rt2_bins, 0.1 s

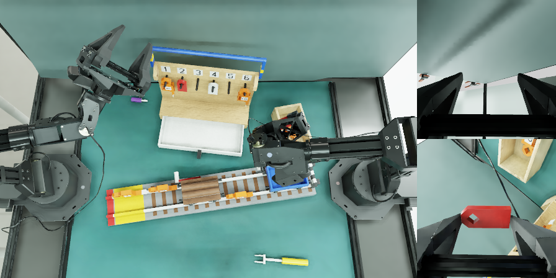R 131 -197 229, 60 -49 -63, -10 73 -68, 57. L 214 164 469, 76 -52 39, 1 62 79, 66. Camera -198 26 1035, 33 -2 -94, -1 -100 1

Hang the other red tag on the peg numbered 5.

0 134 137 123 119 125 139 195 128 128 128 128 128 128 8
